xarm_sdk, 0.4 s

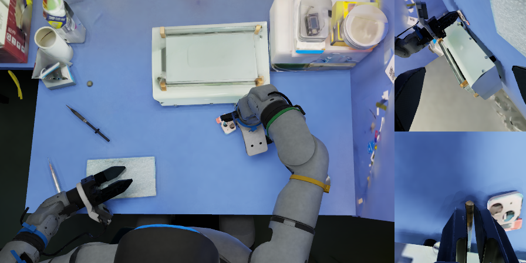R 297 -119 13, 1 2 -100, -31 95 2, 7. L 154 163 70, 48 -85 -20, 37 41 -83, 82. Camera 126 -28 852, 17 3 -98, 3 -100 -2
right.set_servo_cartesian([297.3, -118.7, 13.0, 178.8, 0.8, -161.8])
right.set_gripper_position(75)
left.set_servo_cartesian([154.0, 162.7, 70.4, -103.8, 31.2, -157.7])
left.set_gripper_position(850)

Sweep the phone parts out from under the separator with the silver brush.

right.set_servo_cartesian([290.5, -117.6, 12.0, 179.9, 0.2, -141.6])
right.set_gripper_position(0)
left.set_servo_cartesian([153.9, 162.6, 70.4, -103.8, 31.1, -157.6])
